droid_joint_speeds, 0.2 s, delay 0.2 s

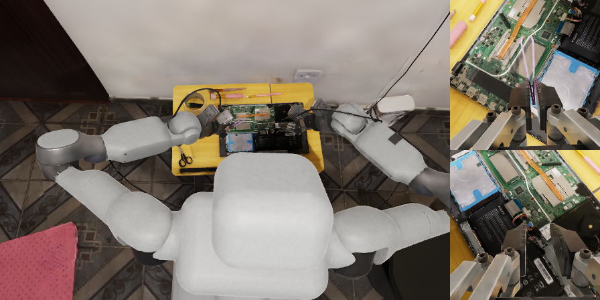R joints -19 26 -37 103 45 -34 -27, 452 -143 111, 27 51 -82, 88 -48 -1, 26. L joints -1 -37 68 -111 -72 31 -11, 436 50 93, 34 -46 -82, -80 -60 0, 5. Camera -36 53 1285, 30 1 -95, 5 -100 0

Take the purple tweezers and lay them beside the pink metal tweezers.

[0.33, 0.33, -0.22, -0.30, -0.43, 0.26, -0.68, 0.74, -0.29, -0.21, 0.20, 0.33, 0.47, -0.16, 0.87, 1.00]
